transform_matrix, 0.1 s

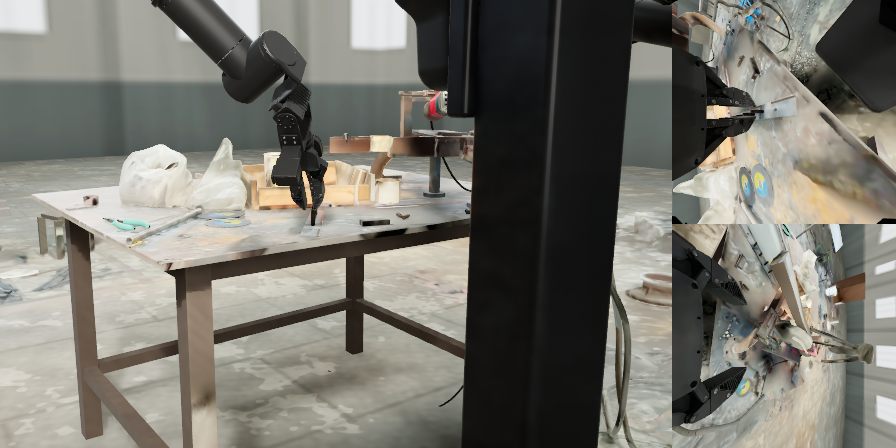R 274 -320 243, 79 24 -56, 30 -95 1, 108. L 279 175 59, 48 -32 -81, 55 83 0, 19. Camera -980 663 277, 90 -39 -19, -40 -92 0
right matrix: 0.529 0.298 0.795 0.274 0.170 -0.955 0.245 -0.320 0.832 0.006 -0.555 0.243; gripper: 0.108
left matrix: -0.680 0.552 0.483 0.279 0.449 0.834 -0.321 0.175 -0.580 -0.001 -0.815 0.059; gripper: 0.019

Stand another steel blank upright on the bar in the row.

left matrix: -0.680 0.553 0.481 0.278 0.451 0.833 -0.320 0.171 -0.578 0.000 -0.816 0.066
